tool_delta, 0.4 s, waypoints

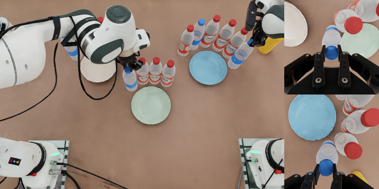R 482 828 519, 0 100 0, 26 0 97, 30. L -76 829 396, 0 100 0, 91 0 -42, 30. Camera 1048, -2 95 31, 100 2 0

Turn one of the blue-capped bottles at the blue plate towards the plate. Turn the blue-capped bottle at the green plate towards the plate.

R502504500500500499470 L499502501499500499470
